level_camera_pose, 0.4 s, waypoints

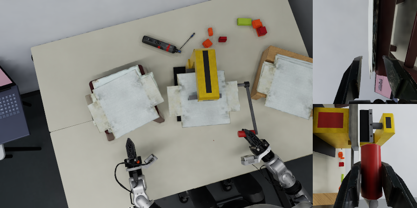R 335 1092 53, -66 -5 75, 1 -100 -6, 24. L -100 1108 18, -21 0 98, 0 100 0, 32. Camera 1261, 0 99 14, 100 0 0
R584773263434495575501400494024 L475777255479500598500600500032

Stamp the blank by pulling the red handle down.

R582750276434501575499400501000
